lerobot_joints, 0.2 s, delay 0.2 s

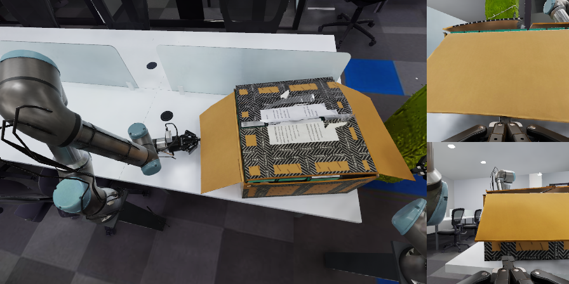R joints 41 -53 111 -59 -62 0, 341 -624 83, -22 98 0, 98 22 0, 0. L joints 38 -67 139 -64 -253 2, 371 236 69, 35 -93 -12, -93 -36 0, 0. Camera -62 20 879, 46 18 -87, 19 -98 -10
{"right_j1.pos": 40.7, "right_j2.pos": -52.7, "right_j3.pos": 111.4, "right_j4.pos": -58.6, "right_j5.pos": -62.3, "right_j6.pos": 0.3, "right_grip.pos": 0, "left_j1.pos": 37.8, "left_j2.pos": -66.9, "left_j3.pos": 138.7, "left_j4.pos": -64.5, "left_j5.pos": -253.3, "left_j6.pos": 2.3, "left_grip.pos": 0}

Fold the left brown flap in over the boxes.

{"right_j1.pos": 40.7, "right_j2.pos": -52.7, "right_j3.pos": 111.4, "right_j4.pos": -58.6, "right_j5.pos": -62.3, "right_j6.pos": 0.3, "right_grip.pos": 0, "left_j1.pos": 36.7, "left_j2.pos": -68.9, "left_j3.pos": 137.3, "left_j4.pos": -61.4, "left_j5.pos": -254.5, "left_j6.pos": 2.1, "left_grip.pos": 0}
